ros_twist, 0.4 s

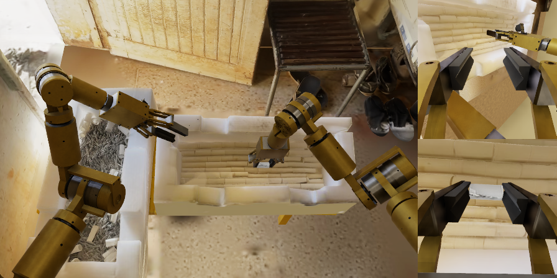R 518 -152 -104, 15 0 -99, 1 -100 0, 41. L 503 124 132, 0 -71 -70, -2 -70 71, 41. Camera -14 50 1099, 46 -1 -89, 0 -100 1

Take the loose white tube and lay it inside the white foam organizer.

right_twist: {linear: {x: -0.006, y: 0.001, z: 0.021}, angular: {x: -0.01, y: 0.02, z: -0.01}}
right_gripper: {position: 0.059}
left_twist: {linear: {x: 0.000, y: 0.000, z: 0.000}, angular: {x: 0.00, y: -0.01, z: -0.01}}
left_gripper: {position: 0.042}
